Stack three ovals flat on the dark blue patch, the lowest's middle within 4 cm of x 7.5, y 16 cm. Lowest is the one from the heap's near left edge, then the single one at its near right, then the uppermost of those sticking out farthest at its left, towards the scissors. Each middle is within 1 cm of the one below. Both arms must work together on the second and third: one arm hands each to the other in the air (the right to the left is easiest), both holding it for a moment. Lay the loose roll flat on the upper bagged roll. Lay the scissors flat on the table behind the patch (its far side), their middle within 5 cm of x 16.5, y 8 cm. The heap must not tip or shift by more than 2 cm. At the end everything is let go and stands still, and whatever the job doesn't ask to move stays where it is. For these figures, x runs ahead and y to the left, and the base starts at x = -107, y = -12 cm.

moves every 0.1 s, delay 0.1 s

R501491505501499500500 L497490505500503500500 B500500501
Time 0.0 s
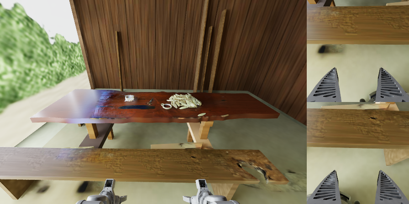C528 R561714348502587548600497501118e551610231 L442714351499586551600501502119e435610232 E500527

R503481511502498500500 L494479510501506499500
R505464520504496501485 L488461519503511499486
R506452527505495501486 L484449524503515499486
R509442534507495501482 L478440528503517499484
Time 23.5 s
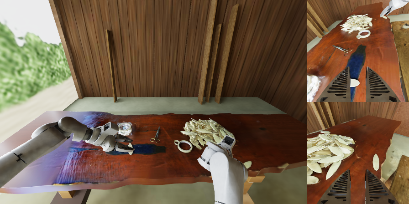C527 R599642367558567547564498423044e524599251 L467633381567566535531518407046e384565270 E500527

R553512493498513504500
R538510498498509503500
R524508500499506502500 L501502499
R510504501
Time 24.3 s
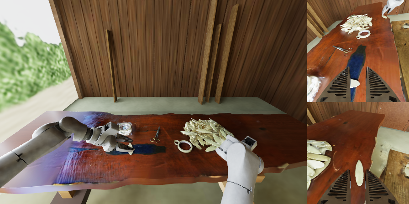C527 R620646365562571534549499413044e528598266 L468633381567566535531518407046e384565270 E500527

R499502499
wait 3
R502507499
R504513499
R506516498
R506516498499499500500
R504512499
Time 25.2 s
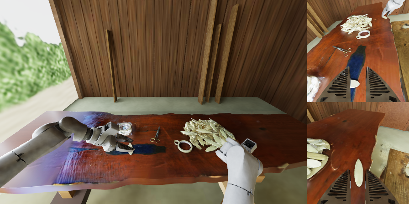C527 R622650365562571534549499413044e529599265 L468633381567566535531518407046e384565270 E500527

R503507499
R501505499
R501504499
R501504499
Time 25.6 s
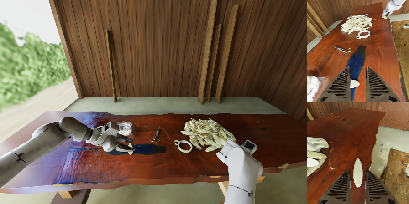C527 R623653365562571534549498413044e530599265 L468633381567566535531518407046e384565270 E500527

R501504500
R501503499500500500495
R501502499500500500495
R500502499500500500490
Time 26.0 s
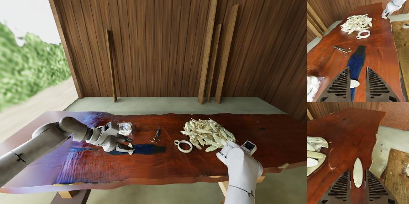C527 R623653365562571533549498413041e530600265 L468633381567566535531518407046e384565270 E500527

R500502499500500500490
R500502499500499500490
R500501500500499500490
R500501500499500500490
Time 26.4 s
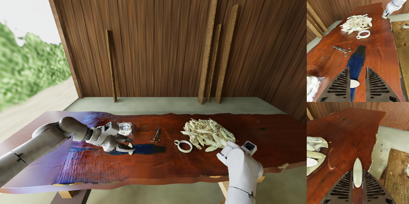C527 R623653365562571534549498413025e530600265 L468633381567566535531518407046e384565270 E500527

R499501500499500500490
R499501500500500500495
R499501500500500500495
R499501500500500500495
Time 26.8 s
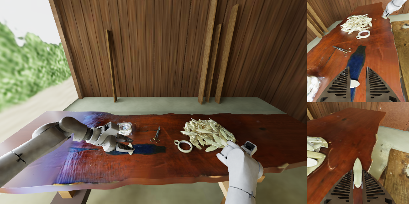C527 R623653365562571534549498413023e530600265 L468633381567566535531518407046e384565270 E500527

R499501500500500500505
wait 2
R498489502500498500500
R496478503500497500500
R480472518501487498500
R464472533502478496500
